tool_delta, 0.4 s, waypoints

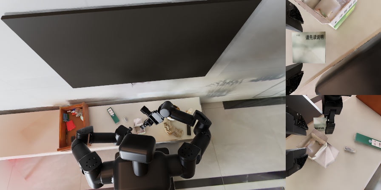R -13 1258 261, -46 89 -6, 54 34 77, 30. L -160 1399 191, 0 100 0, -52 0 -85, 69. Camera 1456, -1 92 40, 100 1 0

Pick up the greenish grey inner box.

R500499500500500500499 L500500491500500503490
